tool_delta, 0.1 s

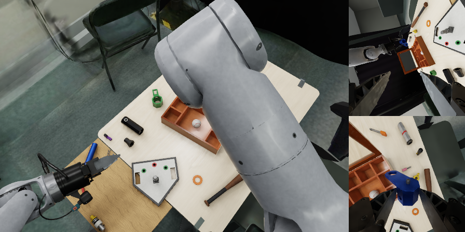R 209 737 338, 22 98 1, 44 -9 -89, 42. L -171 662 224, 82 19 54, -32 94 15, 66. Camera 902, 0 88 47, 100 0 0

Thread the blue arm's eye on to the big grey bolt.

R484491482503496498458 L497494499507497499502
